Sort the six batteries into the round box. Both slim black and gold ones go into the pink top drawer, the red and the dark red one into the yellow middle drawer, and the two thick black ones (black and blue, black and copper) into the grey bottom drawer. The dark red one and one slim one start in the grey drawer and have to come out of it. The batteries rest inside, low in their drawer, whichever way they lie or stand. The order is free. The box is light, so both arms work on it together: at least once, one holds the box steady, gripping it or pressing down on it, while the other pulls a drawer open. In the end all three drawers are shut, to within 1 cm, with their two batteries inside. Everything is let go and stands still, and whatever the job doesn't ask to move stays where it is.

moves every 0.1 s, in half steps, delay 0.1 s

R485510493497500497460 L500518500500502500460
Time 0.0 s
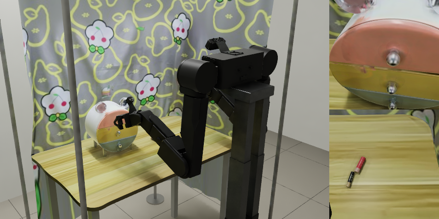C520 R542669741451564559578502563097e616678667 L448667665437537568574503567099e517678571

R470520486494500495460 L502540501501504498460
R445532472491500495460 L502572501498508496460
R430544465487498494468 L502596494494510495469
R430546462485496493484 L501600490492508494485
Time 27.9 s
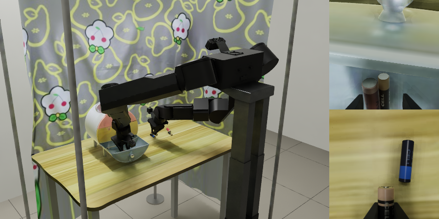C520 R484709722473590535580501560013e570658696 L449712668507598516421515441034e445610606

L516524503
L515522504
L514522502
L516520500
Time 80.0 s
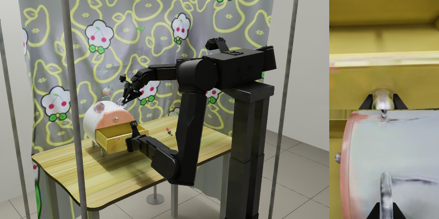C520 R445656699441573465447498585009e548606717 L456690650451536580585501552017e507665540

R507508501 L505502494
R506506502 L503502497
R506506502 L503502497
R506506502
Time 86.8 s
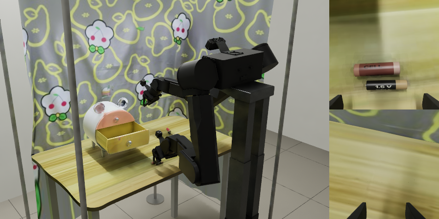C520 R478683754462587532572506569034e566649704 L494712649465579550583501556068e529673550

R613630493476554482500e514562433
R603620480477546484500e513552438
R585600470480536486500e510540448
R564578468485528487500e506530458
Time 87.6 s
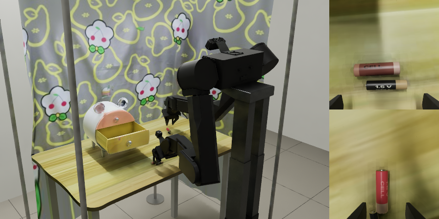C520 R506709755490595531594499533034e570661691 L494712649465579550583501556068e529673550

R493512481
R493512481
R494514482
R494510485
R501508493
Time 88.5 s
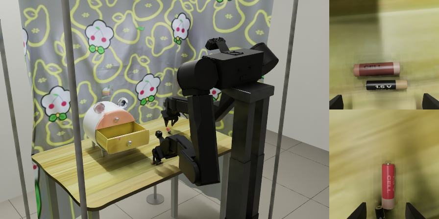C520 R505711753489595529594501533034e570662690 L494712649465579550583501556068e529673550

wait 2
R501520508 L489508509498498499500
R500540518 L476514519
R503540513 L471520525500496500500
R501520514 L470524520499494502500
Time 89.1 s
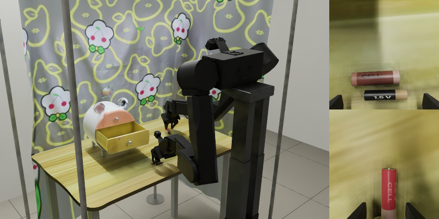C520 R505717753489595529594500534034e569661690 L492714652466579550583500556069e527674553

R500508516 L483528511
R501506514e502484525 L485524506
R501502514e505486525 L486516501
R509500521504498495500 L488512498
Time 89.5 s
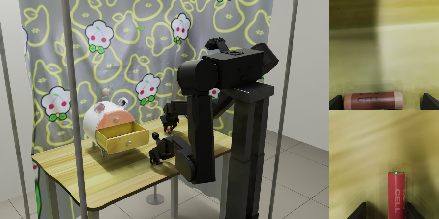C520 R503720753488596527595503533034e568659692 L490718656465580550582500557069e526675557

R515500520 L489508501
R515502520 L488506498
R516502519503500497473 L488504498
R516502519503500497473 L490504497
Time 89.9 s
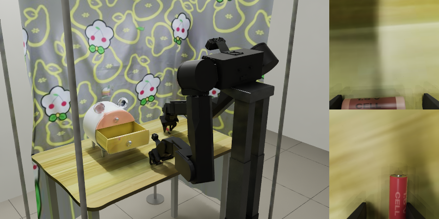C520 R503720754488595528594502533023e567658694 L489719656465580549582500557069e525676558

R516502516503500497485 L490506497500496500472
R511500512501500498495 L491506495500496500472
R511502512501500498495e510492519 L490506494497498500483
R511502512501502498495e510492519 L492506491497498500492
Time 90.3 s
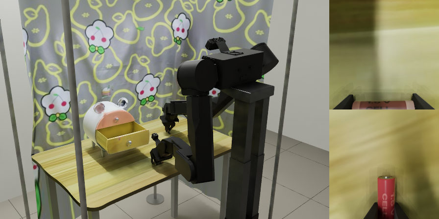C520 R503720754488595527594503533013e568658695 L489719657465579550582500557050e525676558

R511488509504498495490 L491506489497498500492
R504476501 L492508491497498500492
R497456500 L493494489
R491438505 L498482490
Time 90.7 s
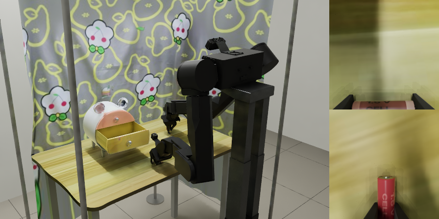C520 R506719754492596526594499533013e569658696 L488719657465579550582500558050e525676558

R484440510506500508490 L499468489
R484454510506500508490 L502462488
R490472502 L502460491
R492480501e508494515 L506470484
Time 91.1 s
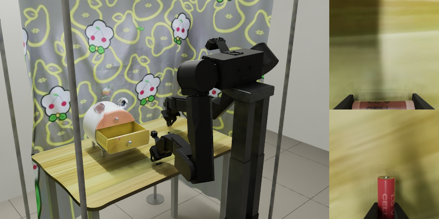C520 R506711755491596527594500533013e571658697 L489714657466580549581499558049e526676558

R490482499e510494516 L506478484
R492482504 L502484486
R487482503 L500486487
R486484498 L501484483
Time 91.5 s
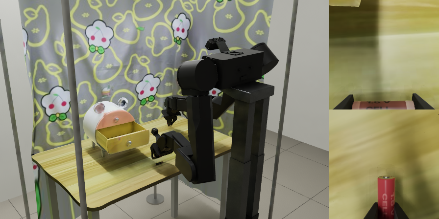C520 R506711756491596528595499533013e572658698 L490712656466580550581499558049e526676557

R487484500 L503482481
R487484500 L501482483
R487486500 L499488486
R490490499 L497492487
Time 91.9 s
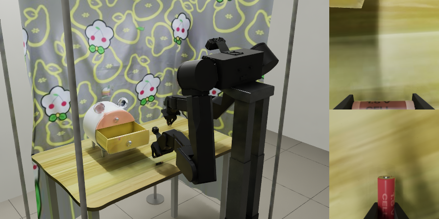C520 R506710756490595528594500533013e572658698 L490709655466580550581499558049e527675557

R494494500 L497496487
R497496500 L497496487
L497496487
L497496487
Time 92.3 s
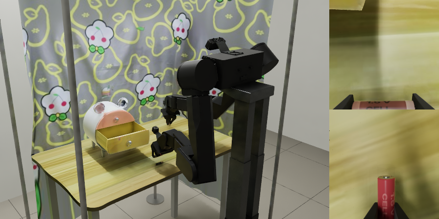C520 R505709755489595528594501533013e572658698 L490709655466580550581499558049e527675556

L501498490
L500498494
hold
hold
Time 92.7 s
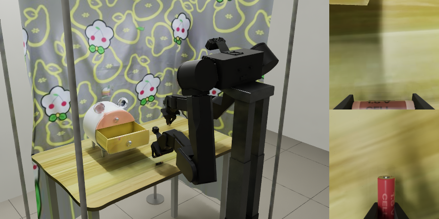C520 R505709755489595528594501533013e572658698 L490709654465580549581500558049e527675555

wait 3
L500482500503500503490
L500464500508500506490
L500428503515502510490
L500404503519502511490
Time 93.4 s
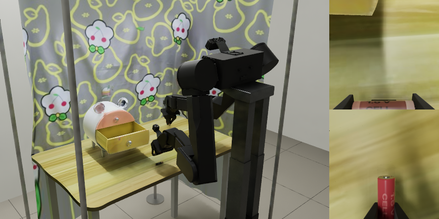C520 R505709755489595528594501533013e572658698 L490704653463577552581500558049e527675554

L499384504522502514490
L500378506524502515490
L484384510522504514490
L466392513521504512490
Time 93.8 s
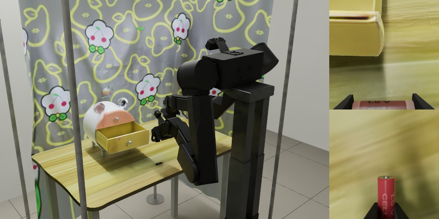C520 R505709755489595528594501533013e572658698 L489684654457566562582500557049e526674552

L439428519514502509490
L422454531508502506490
L417476530
L418494526499502502490
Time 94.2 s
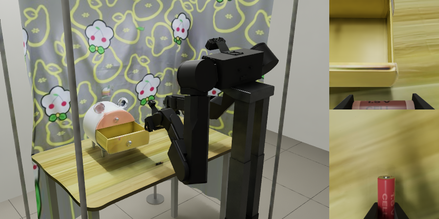C520 R505709755489595528594501533013e572658698 L477671656456560567583499555049e515673555

L420500527496502499490
L416500526
L445496522
L448500519498500499490
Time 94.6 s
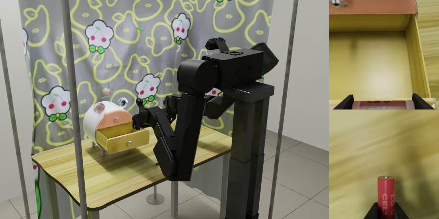C520 R505709755489595528594501533013e572658698 L464671660456562565584501555049e503672559

L440502525
L410496526497500500490
L438494518
L443502518496500499490
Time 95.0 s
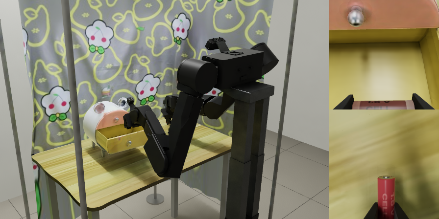C520 R505709755489595528594501533013e572658698 L453672663458563565584501554049e495670562

L447510523494502495490
L430504525494500498490
L449498520
L467512514494498495490
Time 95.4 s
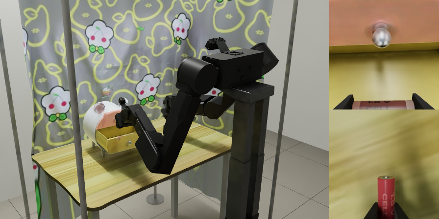C520 R505709755489595528594501533013e572658698 L445674665461567563585501552049e489667565

L481522516489500491490
L481518523491502492490
L484512523494502495490
L492514519494502495490
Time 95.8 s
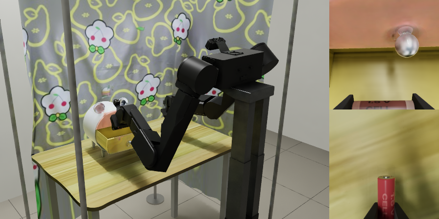C520 R505709755489595528594501533013e572658698 L440678666463573558584501554049e486666568

L494510516495502496490
L496506517498504496490
L497506519495504496490
L497510516494502495490
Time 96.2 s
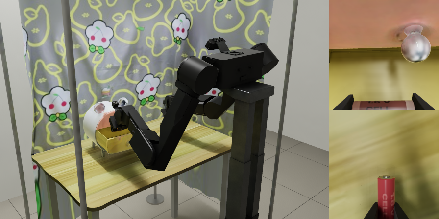C520 R505709755489595528594501533013e572658698 L439680667465575555585500553049e485666570

L497506519
L497502516
L501498514
L503494515
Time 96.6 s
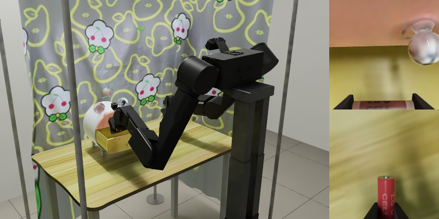C520 R505709755489595528594501533013e572658698 L439682667466578553585500553049e484666571

L503494515
L501494517
L501496511
L502498507
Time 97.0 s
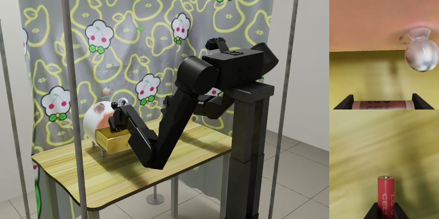C520 R505709755489595528594501533013e572658698 L438681668466577554585501553049e483665572

L503500505
hold
hold
hold
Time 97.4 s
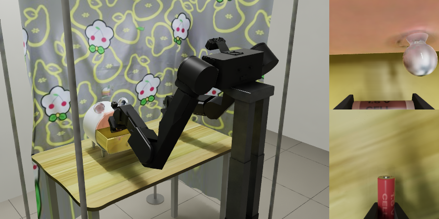C520 R505709755489595528594501533013e572658698 L439682668466577554585500553049e483665572

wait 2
L499514502
L497528503498498499490
L499542502
L503544505498496499490
L506540502
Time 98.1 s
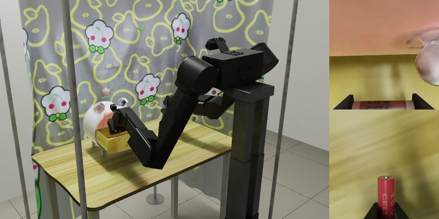C520 R505709755489595528594501533013e572658698 L437685669466577554585501553049e483665572

L512538502
L507526498
Re502494510 L507518495
Re504494511 L508512496498500499514
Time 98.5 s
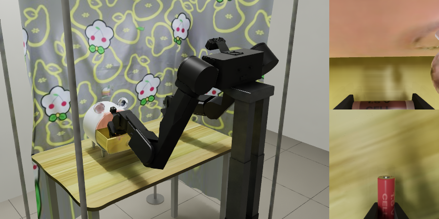C520 R505709755489595528594501533013e572658698 L437689670465577554584500554049e484666573

R503498505 L510510498498500499514
R490492487504496501490 L511492493498502499510
R479490469505494504490 L512474492
R464490444508488506490 L512450489505502504500
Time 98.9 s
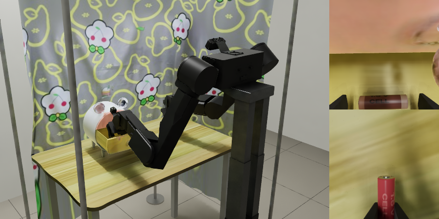C520 R505708755489595531594500534013e573658698 L437689670466578552584500554061e484666573

R457496424508486506490 L509436486508502506500
R447494414505484507490 L508440481509502505500
R441484414506482508490e495514472 L508448462514498509500
R446478421509484511490e498512477 L515454448517496514500
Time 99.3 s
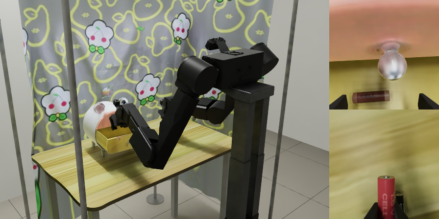C520 R499706745484592536591500541013e574662693 L441678670466574558586499551061e484666572

R450482419509482511490 L529458444517498514500
R468494439503488505490 L518472460511498509500
R468486436502484507490 L517482454512498510500
R466474432507480511490 L527490439515498513500
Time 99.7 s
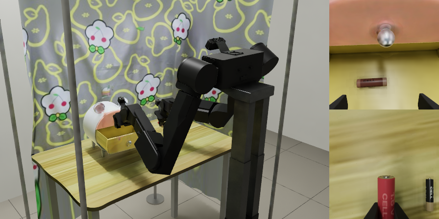C520 R493701735476588541587501550013e575665689 L445670664459562568585499552061e493667560

R466468419510478513490 L547508419514498512500
R473470420508476512490e521512494 L547510422514498512500
R473464423507474514490e523506504 L542502428515496513500
R484462442511476512490 L541502433514496512500
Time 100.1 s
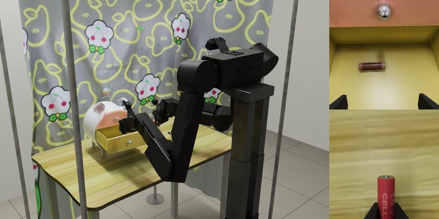C520 R486694721462583541577503563013e578667686 L454671650454549574585500553061e504666545

R492464444509478511490 L536526444509498508500
R490468429509474511490 L530544458509498505500
R487470437507476511490 L523548470504496501500
R491468440507478511490 L509562476
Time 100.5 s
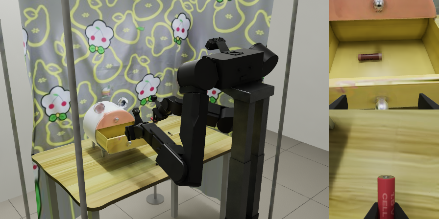C520 R485687713451577542568503573013e581668686 L460674644452540578585500552061e514664536

R491466440509476511490e518500513 L505562488
R492472438508478509490e515498513 L504560493
R490472437508476509490 L508554494495500496480
R487464434508474512490 L511546496497500497480
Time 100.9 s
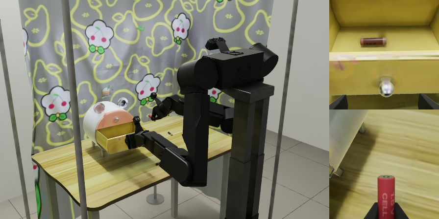C520 R482679703440570540557502582013e584669687 L460683643450539577584501554056e518664536

R492472438505478509490 L508540494497498497490
R487476437505474507490 L508528494
R480476434508468506490 L508516494
R486484452505478504490 L505508494
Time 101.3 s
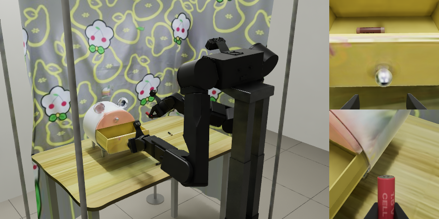C520 R479672693430563533542499591013e584668688 L460688643450540577584500554040e519665536

R477484459504476501490 L505508494
R466486453506466500490 L505508494
R458488454508462496490 L505508494
R457502464508464491490 L505508494
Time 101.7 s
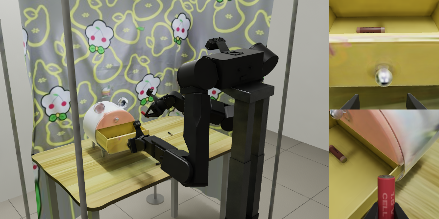C520 R473666682422559518518494598013e580664693 L461688643450540577584500554040e519665536

R454512471507466488490 L504506495
R451518474506466487490 L503502497
R449520470504466485490
R446516468504466485490
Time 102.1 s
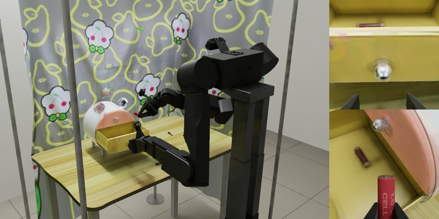C520 R465666678423563504495488599013e574658699 L461689642450541577584500554040e519665536

R446520465503466484490e433440524
R448526472505468481490e429434522
R454542483509470476490
R462550483507476477490
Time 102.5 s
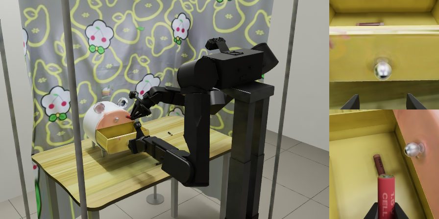C520 R455668672432572487465484592013e562646704 L461689642450541577584500554040e520665536

R475544487504488483490
R484540491501492483490
R488538490501490483490
R485532493504494485490
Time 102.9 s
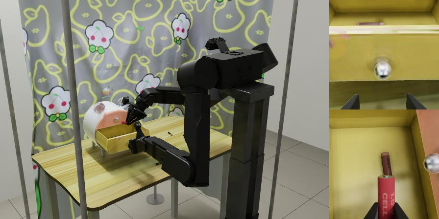C520 R452674671440578484456484588013e555640704 L461689642450541577584500554040e520665536

R488526490502494488490
R490526487501494490490e471470497
R492518491499498492490e477472499
R494516495502498491490
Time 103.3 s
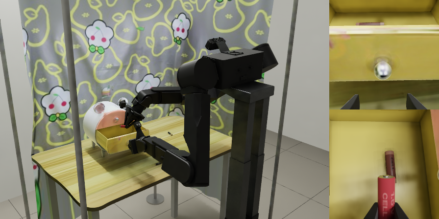C520 R450678671445582483451485586013e550636703 L461689642450541577584500554040e520665536

R493518489499496492490
R493524486501494490490
R493516489501498493490
R494510492
